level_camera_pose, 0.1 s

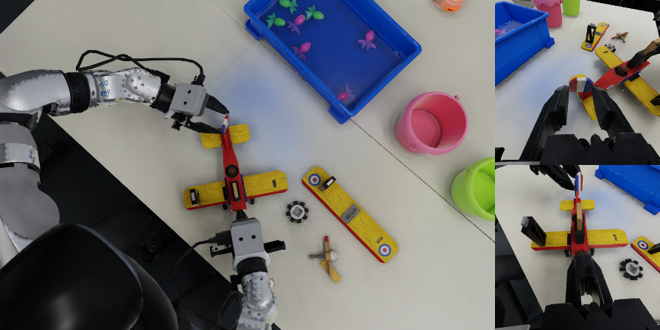R -8 827 13, -18 58 80, 98 2 21, 0. L -48 827 187, 83 49 -26, -30 0 -95, 32. Camera 905, 0 99 13, 100 0 0
R498707253482558580598502521000 L488707297583549474470500405032

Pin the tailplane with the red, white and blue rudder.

L488707297583550474469500405000
